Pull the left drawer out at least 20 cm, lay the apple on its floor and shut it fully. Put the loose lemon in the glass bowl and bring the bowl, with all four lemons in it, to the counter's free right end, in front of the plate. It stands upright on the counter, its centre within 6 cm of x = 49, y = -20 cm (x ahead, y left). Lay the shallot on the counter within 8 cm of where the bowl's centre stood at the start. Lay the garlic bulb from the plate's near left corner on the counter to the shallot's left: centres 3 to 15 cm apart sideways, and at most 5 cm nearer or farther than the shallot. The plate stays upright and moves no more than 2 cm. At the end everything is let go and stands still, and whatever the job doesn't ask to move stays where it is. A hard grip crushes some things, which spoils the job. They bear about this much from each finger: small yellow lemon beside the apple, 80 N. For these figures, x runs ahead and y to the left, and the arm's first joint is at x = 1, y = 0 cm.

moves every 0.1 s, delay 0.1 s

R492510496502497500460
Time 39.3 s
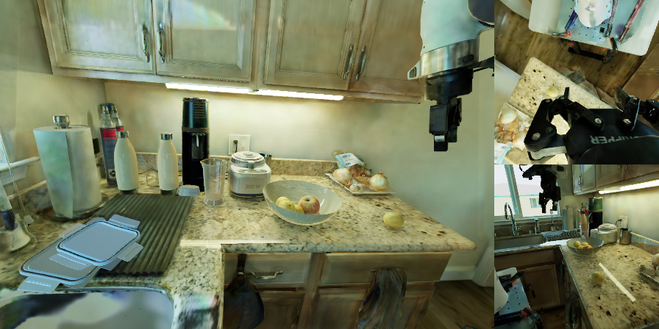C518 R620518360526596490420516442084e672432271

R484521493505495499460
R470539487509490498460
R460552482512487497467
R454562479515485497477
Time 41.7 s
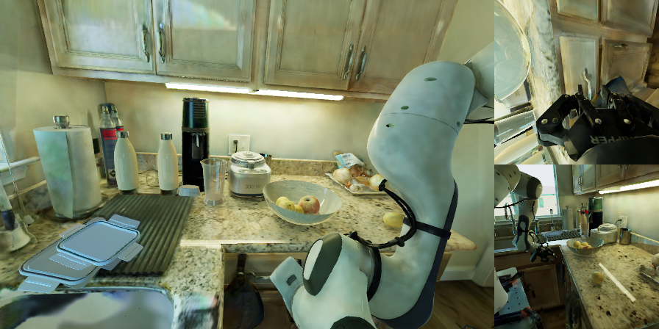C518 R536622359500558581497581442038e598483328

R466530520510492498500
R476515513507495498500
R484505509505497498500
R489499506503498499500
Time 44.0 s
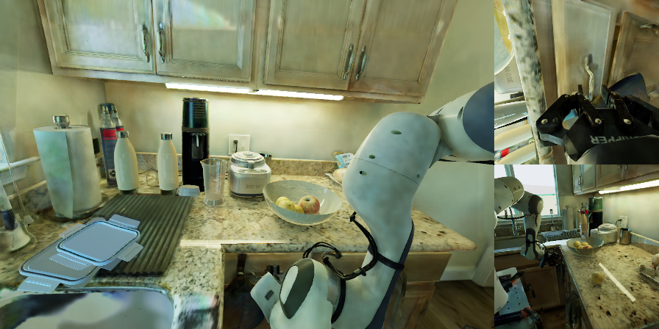C518 R527634373494547588504588453038e593501327

R499511509496500500500
R499511508496500500500
R499510508496500500500
R499510507496499500500
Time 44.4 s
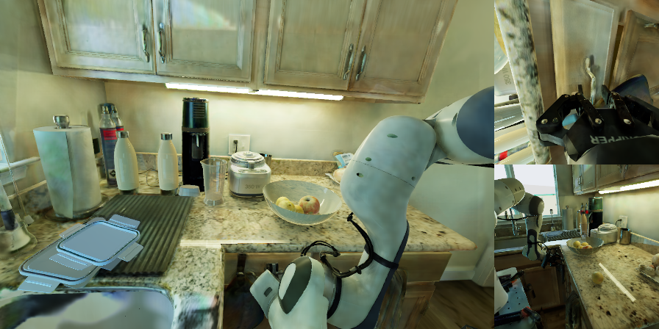C518 R527635376494547588504588453038e593503328

R499509504496499500500
R499507502496499500500
R499506500496500501462
R499505500496500501462
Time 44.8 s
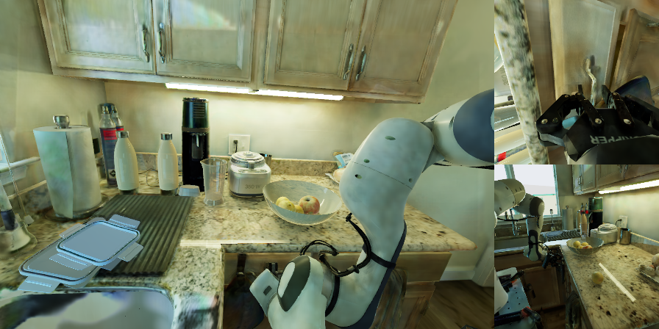C518 R527636377494547588504588453036e593504328

R499505499496500501465
R500505500497500500475
R501503500498500500485
R501501501499500500488
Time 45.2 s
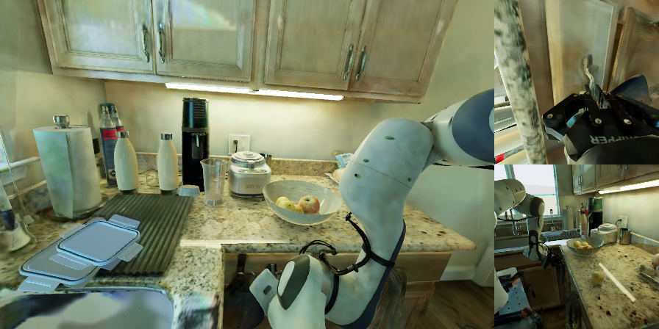C518 R526637377494549587504587451012e593504328

R501501501499500500488
R501501501499500500488
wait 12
R501501491
R502501482
R504501467
R505501452
R505501452
R506501443
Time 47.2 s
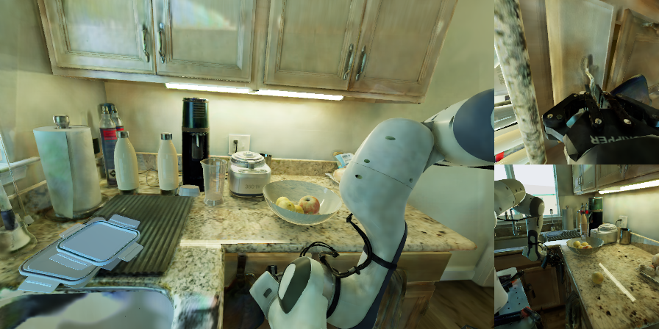C518 R526637374494549587505587451012e593504328

R506501438
R506501436
R506501434
R507501433
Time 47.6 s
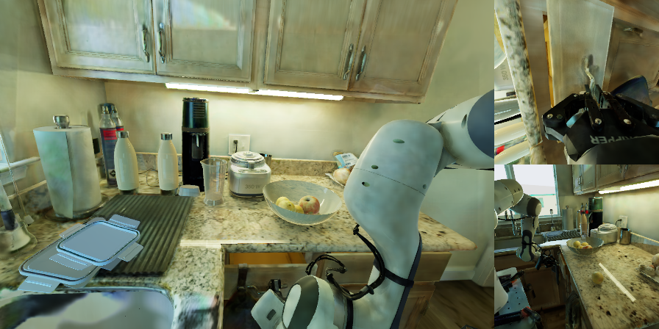C518 R527637362494548587506588452012e591503323

R506501435498500502490
R506501435498500502490
R506501436498501502490
R506501438498501502490
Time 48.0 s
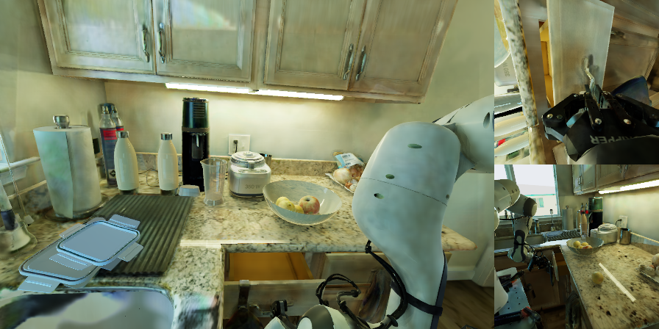C518 R528637347494549587506587452012e589503317

R506501438
R506501439
R506501443
R505501455
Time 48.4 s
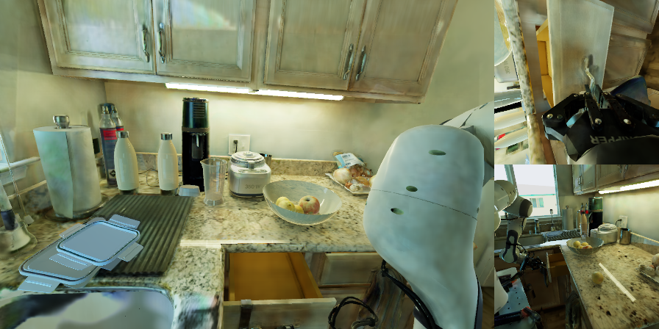C518 R530637332494549587506587451012e587503311

R504501460
R504501466
R504501470
R503501472500502502490
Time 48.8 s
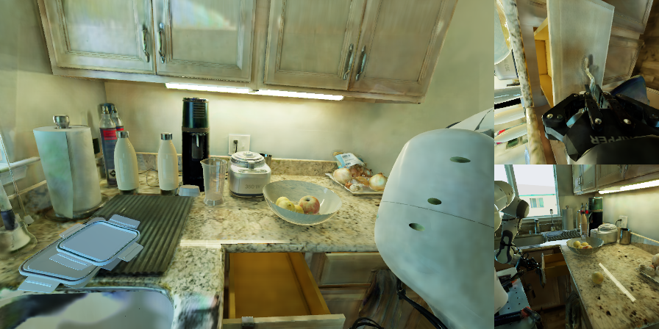C518 R530637323493550586507587450012e586504306

R503501474500502502490
R503501476500502502490
R503501477500502502490
R503501477500502502490
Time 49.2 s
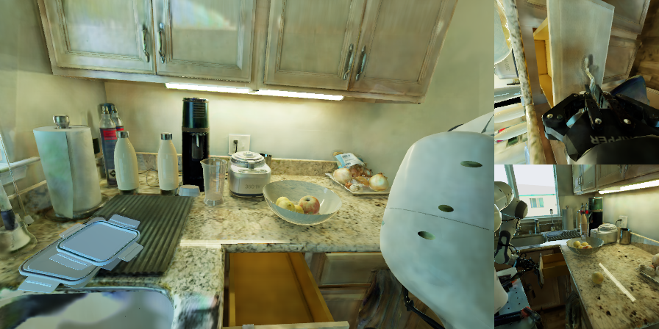C518 R530637319493550586507587450012e586504304

R503501477500502502490
R503500478500502502490
R503500480500502502490
R503500483500502502490
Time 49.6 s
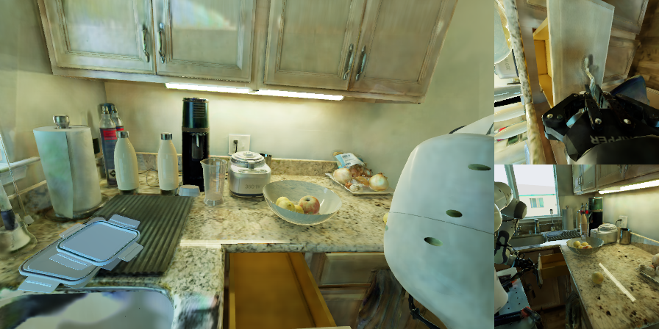C518 R531637316493550586507586450012e585505303

R502500486500502502527
R502500487500502502527
R502500489500502502526
R504499496501502501517
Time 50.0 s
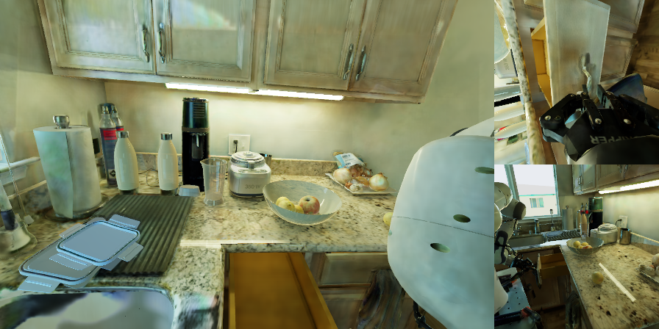C518 R530638312493551586505586449026e585505301

R504498504502502500508
R503497508
R502497508
R501498506
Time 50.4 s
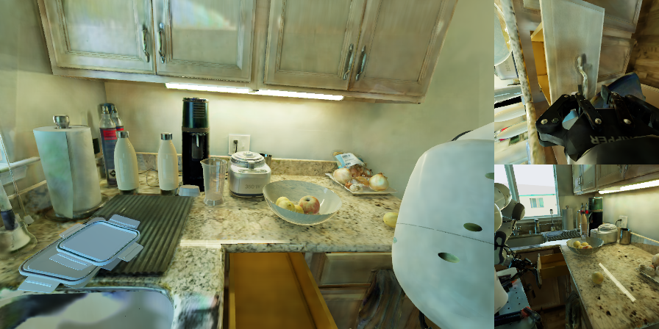C518 R531638311494550586504586450038e585506300

R501499504
R501499502
hold
hold
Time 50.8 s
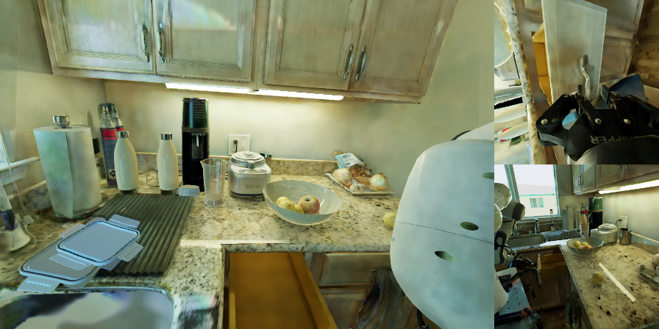C518 R531638312494550587504587450038e585506300

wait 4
R502489488
R503479476
R502453473496498499540
R501430476493496499540
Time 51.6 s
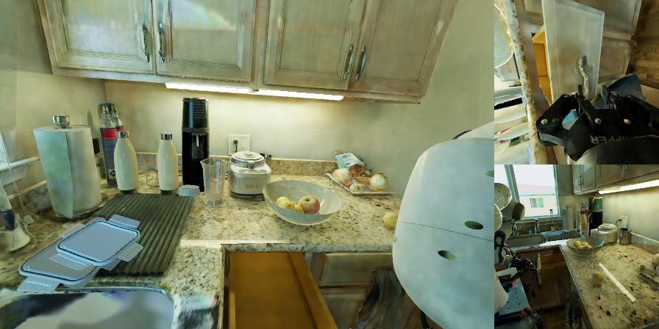C518 R532636309495551586504586449040e586503300

R500410493489494497540
R502399512486494496534
R507403535482493495524
R514410552480492495515
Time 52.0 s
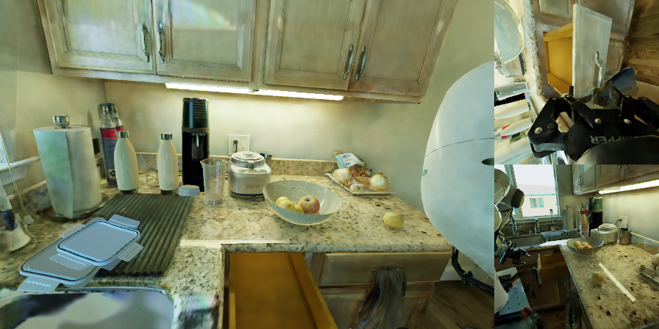C518 R530614304494559580507581441073e591485305

R523425568480491495506
R529436576481491496500
R532445578482491496500
R532449577483492496500
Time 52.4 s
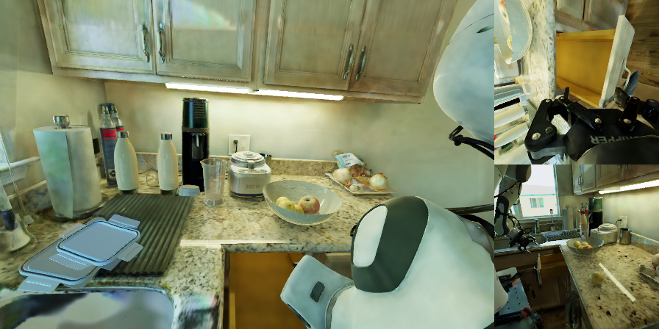C518 R533593324494575566513566426084e610459320

R530449574484492496500
R526449573484491497500
R524449572484491497500
R522450573484491498500
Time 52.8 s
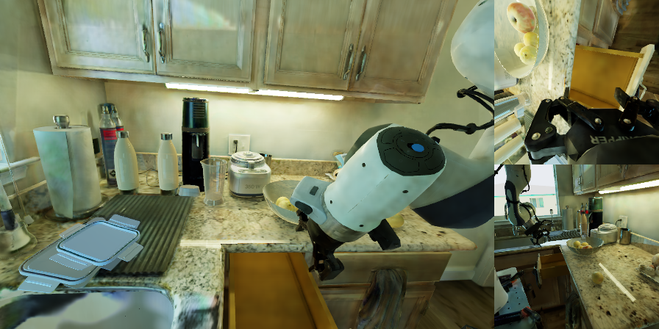C518 R541581349495587550520550416084e630445324

R522454575484491498500
R522459576484491498500
R524467578484491499500
R522473580484491499500
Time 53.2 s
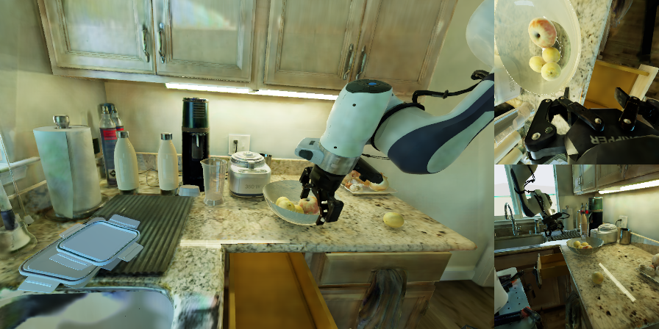C518 R551569373498595532526532409084e643439324

R522481582484491499500
R522488583483491499500
R521500582481491498500
R519510582479491498500
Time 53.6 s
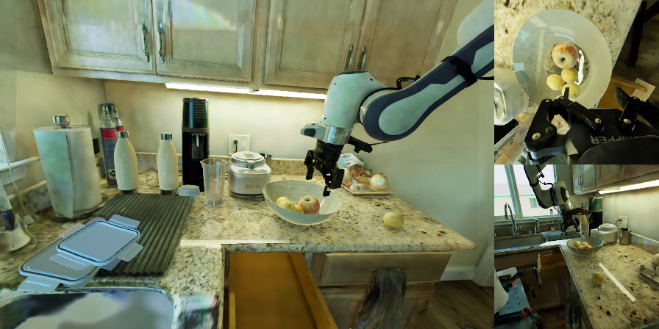C518 R563563398500598518533517407084e650441331

R511532568483493500500
R504552555487495501500
R496556533492497502500
R492550519496497501500
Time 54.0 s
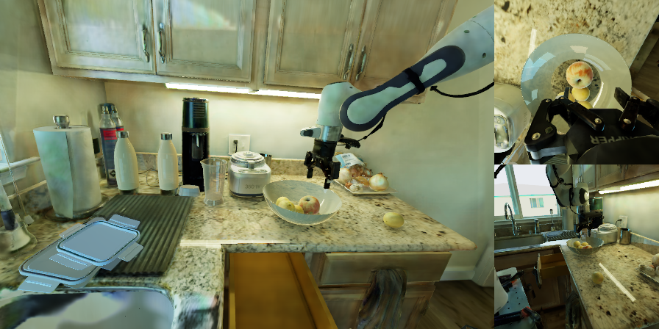C518 R571571417501600502537502407084e653451347

R489530512
R488512511502498501500
R489501513503498501500
R492497513504499501500
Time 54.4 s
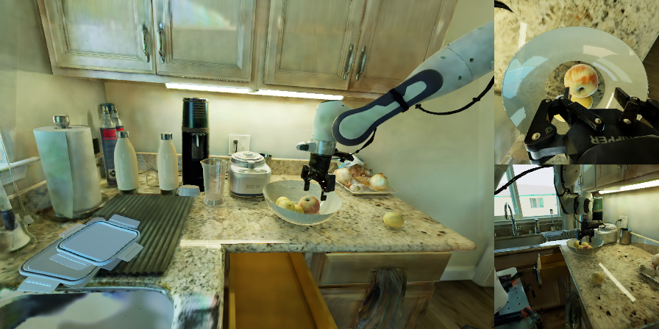C518 R570582417501600496538497408084e652458354

R494497513504499501500
R496499512504499500500
R496500510503499500500
R497501506
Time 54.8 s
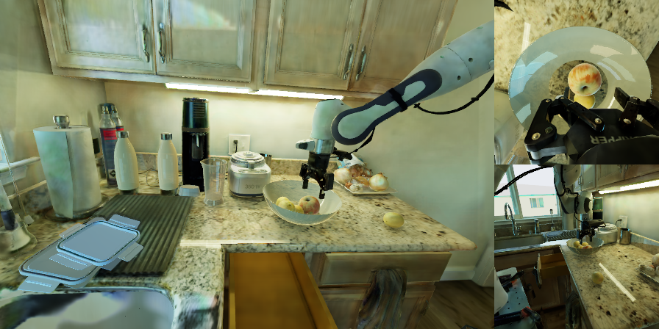C518 R569580419500600499539499408084e652459354

R497501503
R498502501
hold
hold
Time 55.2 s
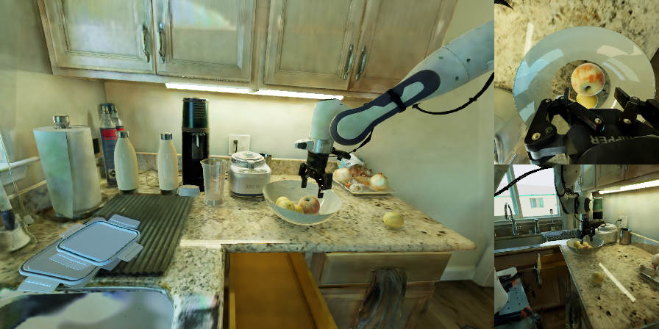C518 R569581420500600500540500408084e651459354

hold
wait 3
R500507503
R500515505
R500520506
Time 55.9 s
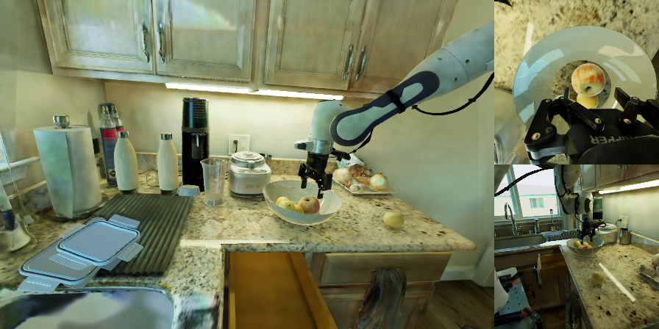C518 R569581421500600500540500408084e651460355

R499523505
R498523503
R498522502
R498521501
